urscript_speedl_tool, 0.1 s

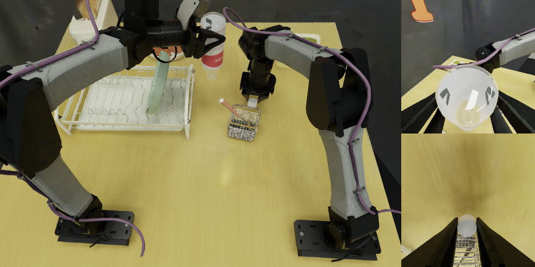R 159 664 485, 1 100 -1, 98 -1 -22, 31. L 24 401 498, 91 26 34, 35 -1 -94, 56. Camera 710, -3 88 47, 100 3 0

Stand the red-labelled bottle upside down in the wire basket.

speedl(in_tool([0.012, -0.009, 0.000, 0.02, 0.03, 0.00]), a=5) # right
rq_move(255) # right
speedl(in_tool([0.000, 0.000, 0.000, 0.00, 0.00, 0.00]), a=5) # left
rq_move(127) # left
